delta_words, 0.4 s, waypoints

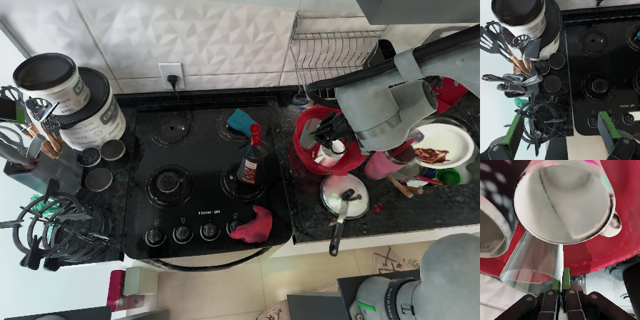R 272 663 456, -42 87 27, -35 12 -93, 7. L -375 322 239, -5 87 48, 100 1 7, 91. Camera 790, 4 88 48, 100 -5 0

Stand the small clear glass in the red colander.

R right 6 down 23 away 4 tipnear 2 cw 2 tipright 1 close 7
